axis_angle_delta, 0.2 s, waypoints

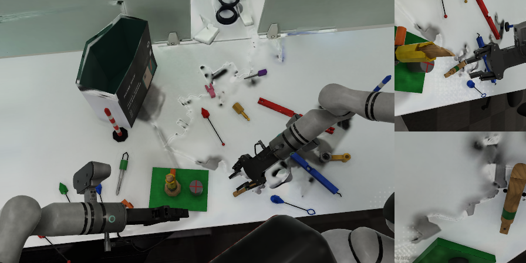R 245 -165 87, 5 74 -67, -100 6 0, 31. L 241 21 222, -35 -71 -61, -26 -55 79, 30. Camera 124 49 1017, 30 -20 -93, -57 -82 0

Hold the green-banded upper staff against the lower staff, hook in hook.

right position: -0.8 -0.9 -0.4; rotation: -0.90 0.28 0.33 1.1; gripper: 3.0
left position: 0.0 0.0 0.0; gripper: 3.1
